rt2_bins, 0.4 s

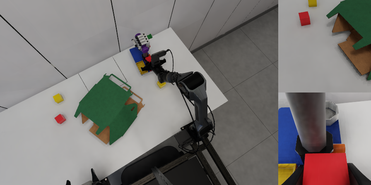R 520 -319 55, 84 -11 -53, -13 -99 0, 40. L 102 291 247, 84 -7 -54, -10 -99 -2, 100. Camera 79 19 1038, 27 -16 -95, -51 -86 0

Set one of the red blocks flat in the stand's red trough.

0 128 128 128 128 128 128 255 128 128 128 128 128 128 0
